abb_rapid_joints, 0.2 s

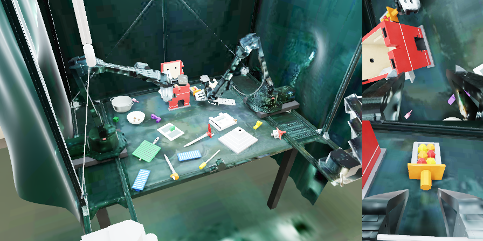R joints -12 24 42 -91 55 151, 235 -161 29, 86 7 -51, 9 -100 2, 37. L joints 1 -9 32 41 38 -2, 90 76 193, 40 -54 -74, -78 22 -59, 55. Camera -1021 484 936, 73 -30 -62, -38 -93 0
T_ROB_R: MoveAbsJ [-11.8,23.6,41.8,-90.7,55.5,151.0], vmax, fine, tool0;
T_ROB_R: g_MoveTo 37.2;
T_ROB_L: MoveAbsJ [1.1,-9.2,32.3,40.9,37.9,-2.4], vmax, fine, tool0;
T_ROB_L: g_MoveTo 55.2;

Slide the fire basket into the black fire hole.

T_ROB_R: MoveAbsJ [-13.7,24.5,41.1,-91.9,55.0,152.3], vmax, fine, tool0;
T_ROB_R: g_MoveTo 36.2;
